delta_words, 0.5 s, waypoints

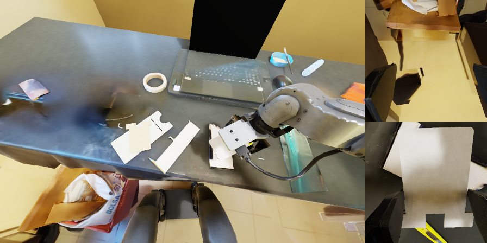R 163 321 100, -15 99 -8, -41 1 91, 64. L -453 343 -80, -33 94 5, -15 0 -99, 78. Camera 381, 4 89 45, 100 -5 0

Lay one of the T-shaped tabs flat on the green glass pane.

R right 119 up 5 near 27 cw 32 tipleft 1 close 11 L right 109 up 30 away 57 ccw 18 tipright 15 open 2
